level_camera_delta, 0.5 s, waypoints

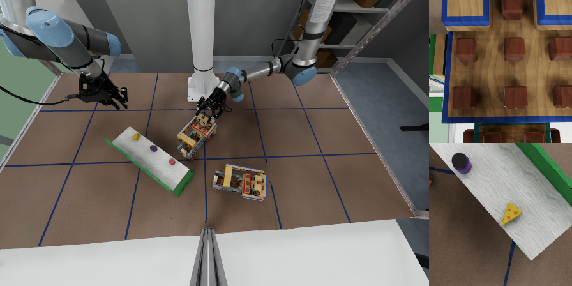R -414 506 412, 0 100 0, -96 1 -27, 31. L -37 572 406, -55 26 -80, 82 0 -57, 72. Camera 809, 4 91 42, 100 -5 0

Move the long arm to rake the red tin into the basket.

R641519499501553500501 L500500500500500500501
